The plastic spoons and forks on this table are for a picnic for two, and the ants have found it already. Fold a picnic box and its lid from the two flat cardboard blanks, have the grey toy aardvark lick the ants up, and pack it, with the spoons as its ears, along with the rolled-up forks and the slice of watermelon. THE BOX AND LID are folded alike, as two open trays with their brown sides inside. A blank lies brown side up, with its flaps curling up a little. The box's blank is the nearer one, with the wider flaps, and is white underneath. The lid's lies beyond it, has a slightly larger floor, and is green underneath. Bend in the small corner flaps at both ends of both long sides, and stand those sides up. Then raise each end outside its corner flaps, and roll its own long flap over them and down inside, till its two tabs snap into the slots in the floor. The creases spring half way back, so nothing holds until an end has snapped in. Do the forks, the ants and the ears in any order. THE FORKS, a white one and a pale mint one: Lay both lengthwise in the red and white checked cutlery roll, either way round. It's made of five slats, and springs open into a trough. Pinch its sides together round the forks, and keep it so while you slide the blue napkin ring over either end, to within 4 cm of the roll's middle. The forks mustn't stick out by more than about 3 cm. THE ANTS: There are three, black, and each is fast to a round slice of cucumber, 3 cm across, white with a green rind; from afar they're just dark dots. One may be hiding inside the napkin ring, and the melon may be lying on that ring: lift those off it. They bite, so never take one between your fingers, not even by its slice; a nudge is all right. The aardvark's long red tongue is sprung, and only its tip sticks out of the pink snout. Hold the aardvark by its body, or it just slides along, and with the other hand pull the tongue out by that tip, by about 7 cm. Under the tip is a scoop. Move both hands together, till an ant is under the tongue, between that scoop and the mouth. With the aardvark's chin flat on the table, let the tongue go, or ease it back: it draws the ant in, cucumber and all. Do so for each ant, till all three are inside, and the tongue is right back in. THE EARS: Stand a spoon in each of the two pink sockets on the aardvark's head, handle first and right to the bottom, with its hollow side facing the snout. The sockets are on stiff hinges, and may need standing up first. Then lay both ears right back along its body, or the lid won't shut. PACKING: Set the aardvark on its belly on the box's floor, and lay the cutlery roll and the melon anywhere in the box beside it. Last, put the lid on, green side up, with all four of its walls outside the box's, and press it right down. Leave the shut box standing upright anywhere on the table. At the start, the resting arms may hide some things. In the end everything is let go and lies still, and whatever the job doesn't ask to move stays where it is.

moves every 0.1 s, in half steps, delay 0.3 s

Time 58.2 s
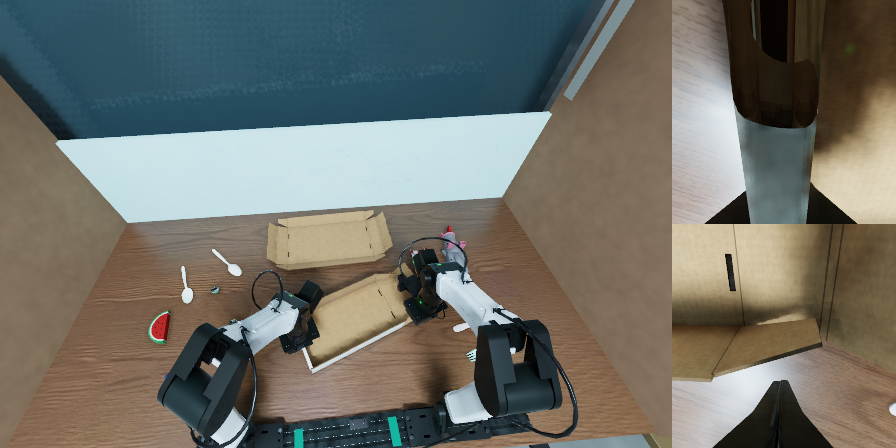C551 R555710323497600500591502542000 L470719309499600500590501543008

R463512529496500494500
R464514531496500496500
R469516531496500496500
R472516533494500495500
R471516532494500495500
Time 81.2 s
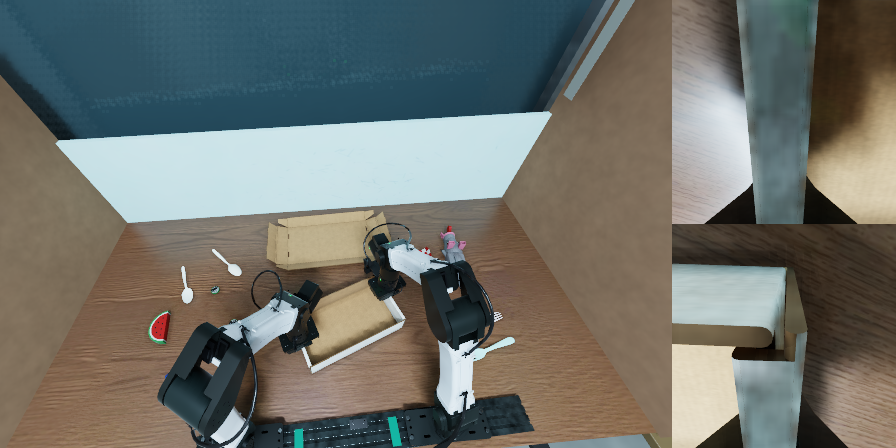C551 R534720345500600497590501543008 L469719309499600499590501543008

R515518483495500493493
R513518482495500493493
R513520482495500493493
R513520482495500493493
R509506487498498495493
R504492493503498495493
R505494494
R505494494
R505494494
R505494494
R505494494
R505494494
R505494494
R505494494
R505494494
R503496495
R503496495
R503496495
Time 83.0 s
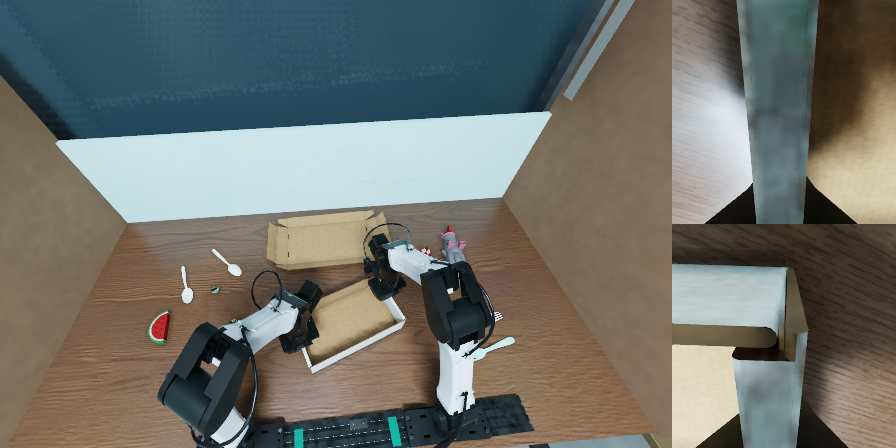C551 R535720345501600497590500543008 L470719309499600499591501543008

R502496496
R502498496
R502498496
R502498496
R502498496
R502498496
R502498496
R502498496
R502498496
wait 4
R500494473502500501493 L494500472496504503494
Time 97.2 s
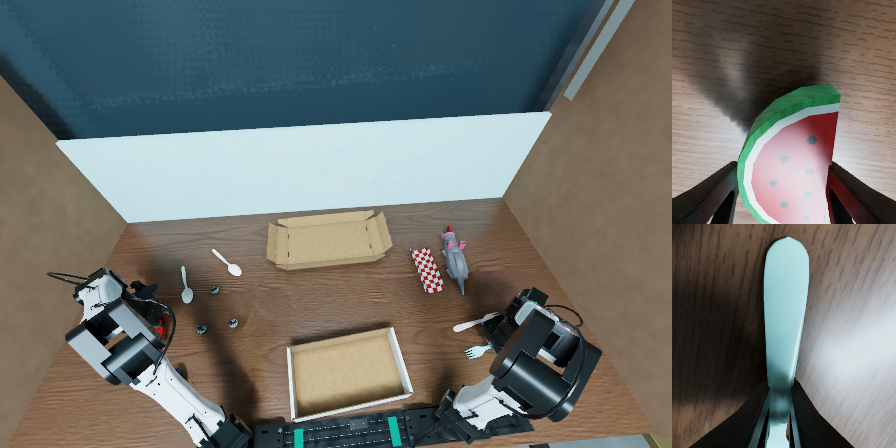C551 R610722307508600502532500405011 L357714322503600499598498522049

R513472511504498496490 L496482503
R514470512505498494490 L497484501
R512472508 L498486499
R510472507 L498488499502500501490
R512472508 L498490499
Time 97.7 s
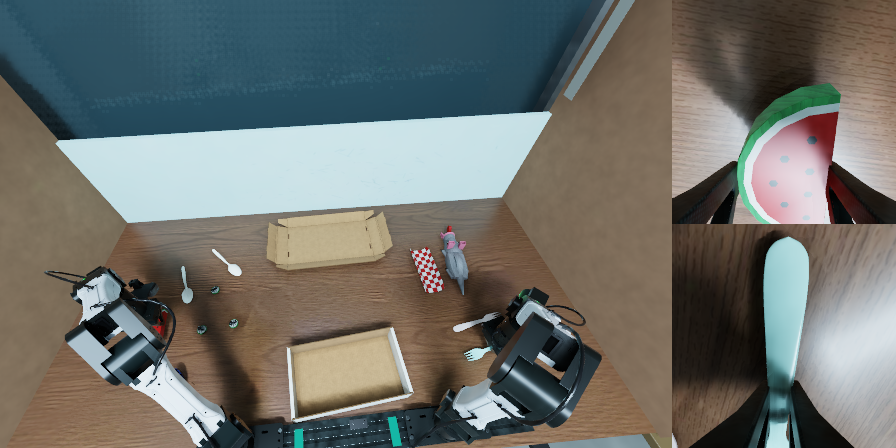C551 R608719305506600500532498405011 L356713322502600499598498522049

R511470510 L498492499
R512472508502498496490 L497492501
R511478510 L500492500
R513484511 L500492500
R511486510 L498492499
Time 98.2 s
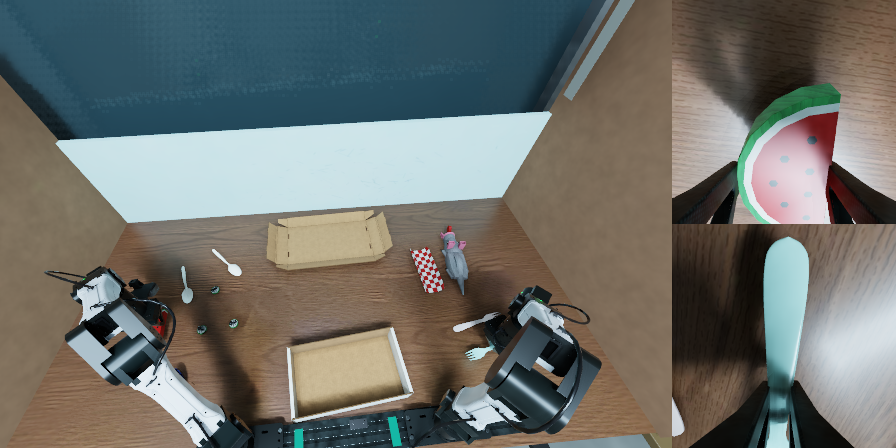C551 R608716304506600500532498405011 L356713322502600499598498522049

R511486510 L500492500
R511488510 L500492500
R512488508 L500492500
R512488508 L500492500
R511488510 L500492500
R511488510 L500492500
R511488510 L498492499
R512488508 L498492499
R512488508 L498492499
R510490507 L498492499
R508490506 L498492499
R508490506 L500492500
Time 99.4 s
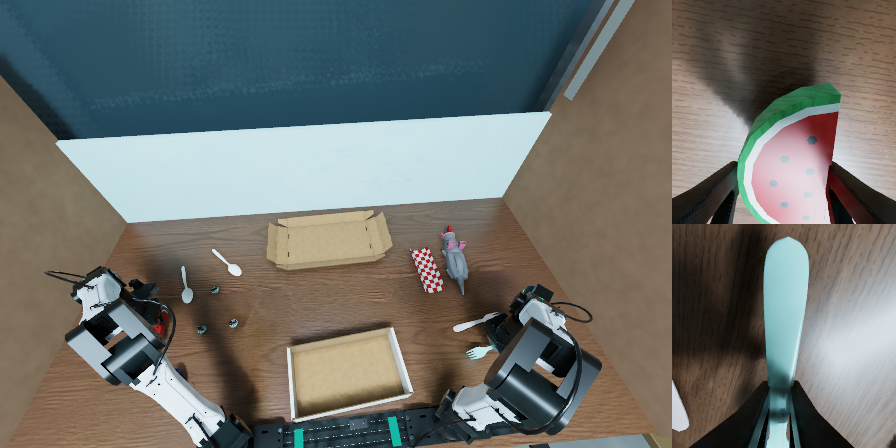C551 R608715305506600500532498405011 L356713322502600499598498522049

R508492506 L498492499
R508492506 L498492499
R508492506 L498492499
R508492506 L500492500
R508492506 L500492500
R508492506 L500492500
R504494504 L500492500
R502496501 L500492500
L500492500
L500494500
hold
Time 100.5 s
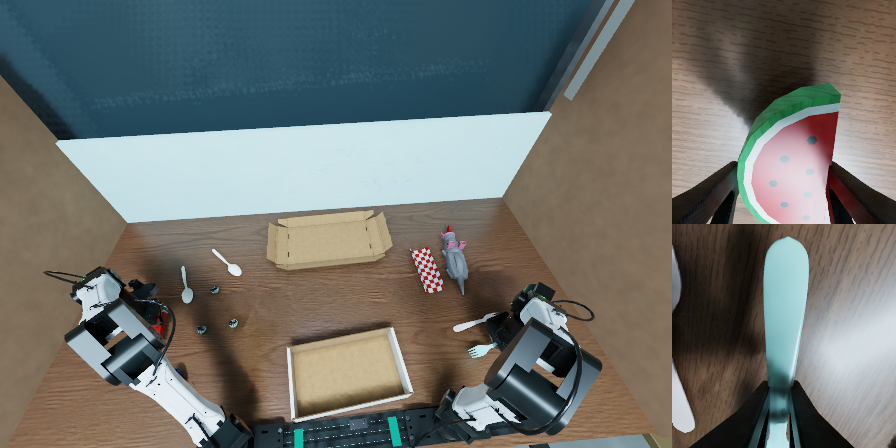C551 R609714305507600501533498405011 L356713322502600499598498522049

hold
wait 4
R496454509 L531468491496500498490
R491410518 L563434485496502496490
R490410538504488497490 L582434483496508498490
R487438549504480497490 L587452492501514503490
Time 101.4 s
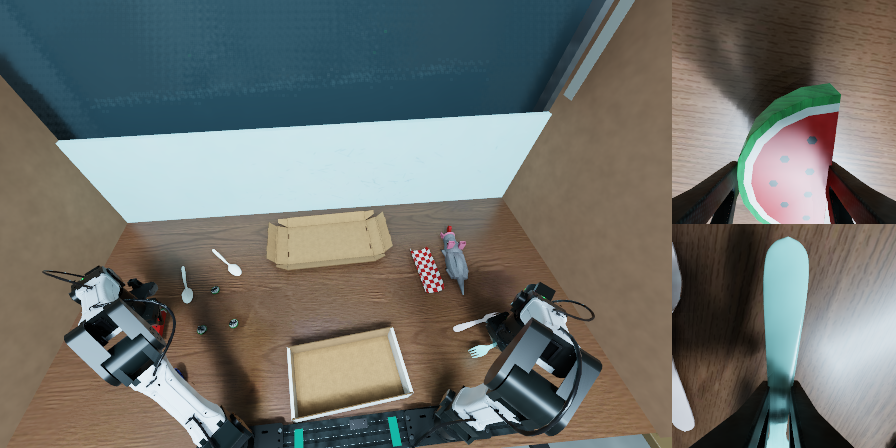C551 R608712304506600499533497406011 L357712322502600500598498522049

R477470542497474505490 L589482491497516501490
R470490548495470506490 L589504486496522500490
R466504559496466504490 L588510485497528501490
R462514559496466504490 L584508484497532501490
R460516558495468506490 L583506485496536503490
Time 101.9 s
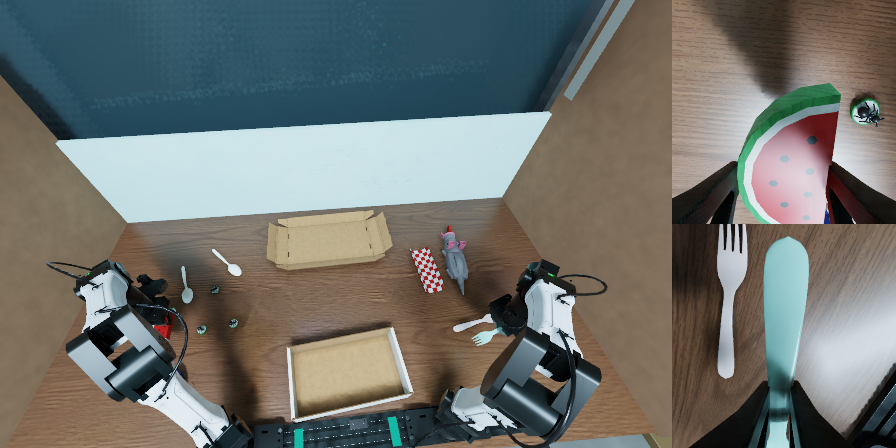C551 R606697311507600501543498410011 L372701318501600500599499515049

R459516560496466504490 L584508484496538503490
R460516558496468504490 L581510484496536503490
R460518558496466504490 L581510484498536504490
R461518561495466506490 L582510483498536504490
R460520558495468506490 L580510482496536503490
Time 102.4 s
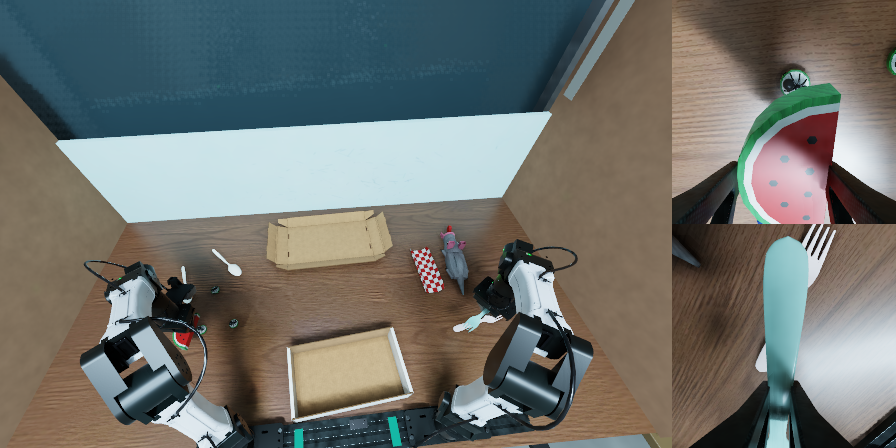C551 R599696325507600502564497423011 L391700313499600500600501491049

R457520559495466506490 L580512484496536503490
R455520560495464506490 L581512484498536504490
R455520558495466506490 L578512483496534503490
R455522558495466506490 L578510483498534504490
R453524559495464506490 L580512482498534504490
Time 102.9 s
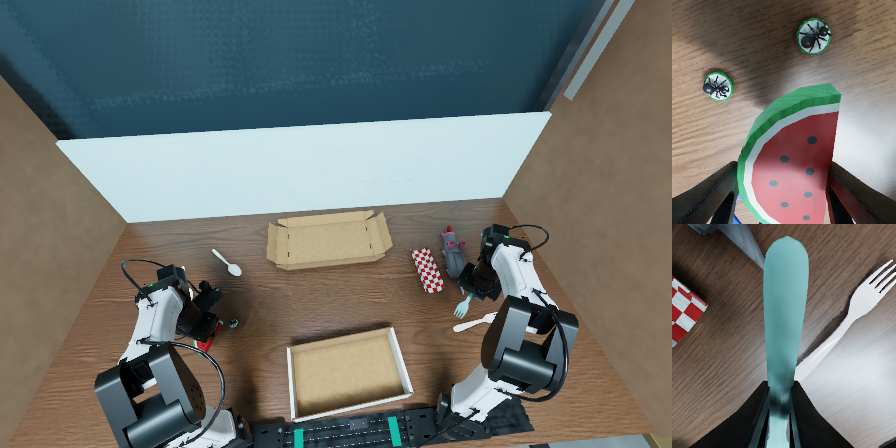C551 R593696336507600504578497437011 L406700310496600502595504470049

R454524557495466506490 L579514481496532503490
R454524557495464506490 L578512483496532503490
R453524559494462508490 L579514481498532504490
R454526557494464508490 L574512481498530504490
R451528558494464508490 L575512479498528504490
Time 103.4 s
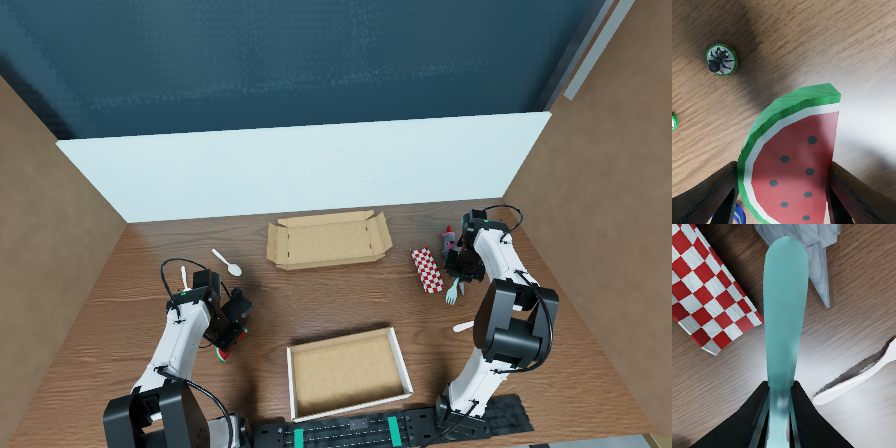C551 R587696349507600505590496456011 L423700307494600505585507448049

R448528559494462508490 L579512481497528505490
R452528557495464506490 L573514478496526504490
R450536556494464508490 L573514478497524505490
R450542556492462507490 L576514477497526505490
R452546552492464507490 L571512479497524505490
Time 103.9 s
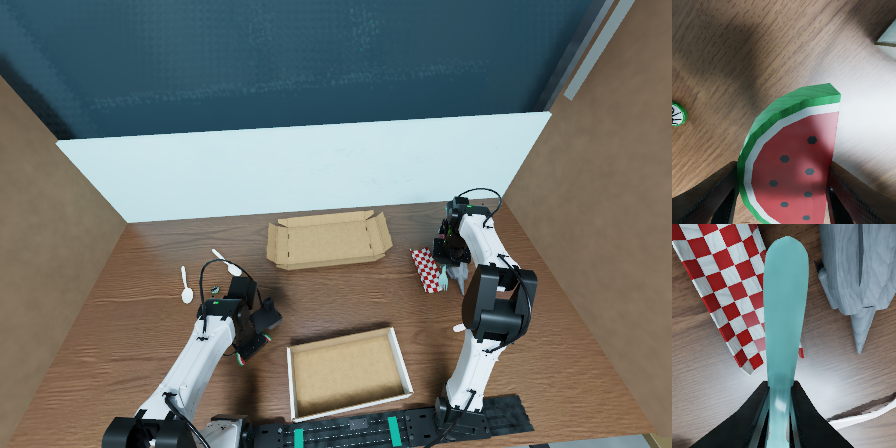C551 R580696361505600506597496477011 L440700303494599509568510427049

R457572532490468506490 L570510485498522504490
R466594514489472508490 L573510492500522504490
R471612505489476508490 L580508495502524505490
R474598489485482508490 L555508501499514506490
R474578480482488509490 L559502502502514505490
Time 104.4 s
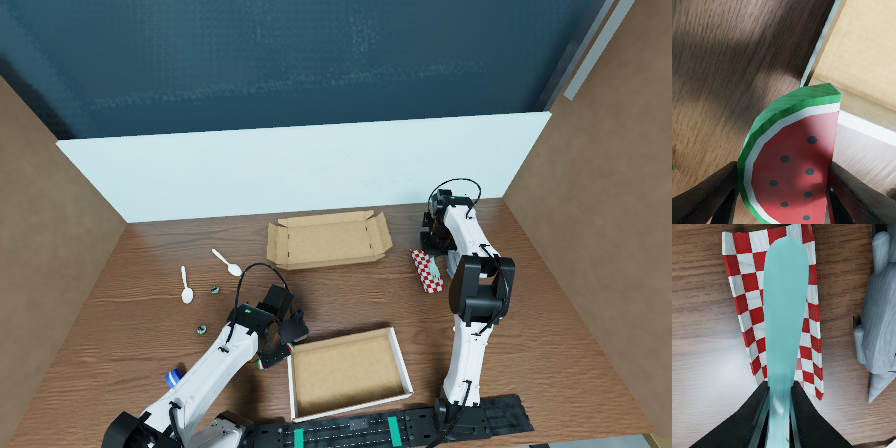C551 R574700372504600507600496498011 L456701300495599512550513414049

R477554484487494509490 L572498504505518503490
R478546485489496508490 L585498500505524503490
R480546486489496508490 L583500499504518502490
R480546486489496508490 L579500499504510502490
R480544486488498507490 L573500501504506502490
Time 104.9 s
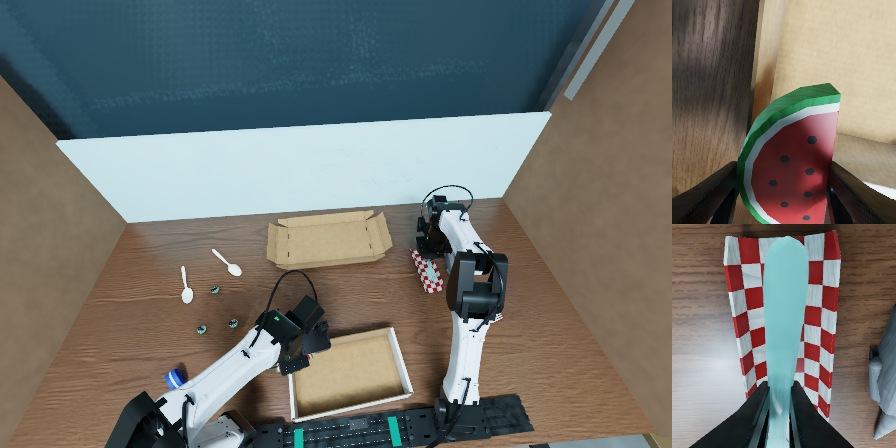C551 R573707373503600506600496506011 L469702296495599513533514407049

R480544486488498507490 L564502502
R480546486489498508490 L551502505504500502490
R480544486489498508490 L535502506
R480546486488498507490 L522500509
R483536489492498507490 L517498511
